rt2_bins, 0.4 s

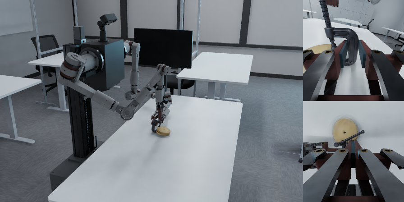R 409 -42 135, 1 0 -100, 1 -100 0, 0. L 358 -7 64, -1 -99 -12, -98 -1 20, 21. Camera 954 -1671 865, -33 88 -34, 94 35 0

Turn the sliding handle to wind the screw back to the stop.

0 142 137 126 128 128 128 255 128 128 128 128 128 128 255
